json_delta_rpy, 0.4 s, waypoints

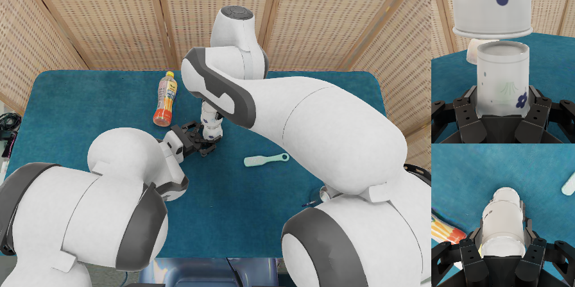R 622 -5 173, -15 16 -98, -77 -64 1, 59. L 610 -4 32, 60 -75 -27, -78 -62 2, 65. Camera 220 -22 889, 37 0 -93, 2 -100 0

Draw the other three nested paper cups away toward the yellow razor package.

{"right": {"position": {"x": 3.9, "y": 25.2, "z": 7.3}, "rotation": {"roll": 0.1, "pitch": 0.3, "yaw": 0.0}}, "left": {"position": {"x": -116.0, "y": 48.6, "z": 3.3}, "rotation": {"roll": 0.5, "pitch": -0.2, "yaw": 0.3}, "grip": 0.76}}
